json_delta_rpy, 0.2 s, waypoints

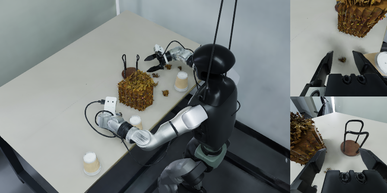R 436 -132 99, 62 70 -37, 74 -67 -3, 82. L 349 203 84, 40 -64 -66, -85 -53 1, 50. Camera -321 786 1145, 44 -52 -73, -76 -65 0

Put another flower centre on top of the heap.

{"right": {"position": {"x": -0.2, "y": -0.1, "z": -0.2}, "rotation": {"roll": 0.0, "pitch": 0.1, "yaw": 0.0}}, "left": {"position": {"x": -5.9, "y": 6.7, "z": -21.1}, "rotation": {"roll": 0.7, "pitch": 0.6, "yaw": 0.4}, "grip": 0.62}}
